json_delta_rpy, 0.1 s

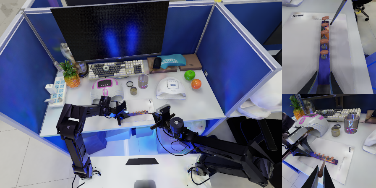R 271 -63 144, 77 56 -30, 53 -83 -17, 6. L 334 92 15, 12 -80 -59, -99 -15 1, 18. Camera -103 26 886, 57 -2 -82, -3 -100 0

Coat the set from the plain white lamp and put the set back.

{"right": {"position": {"x": 3.0, "y": 0.2, "z": -0.5}, "grip": 0.00}, "left": {"grip": 0.00}}
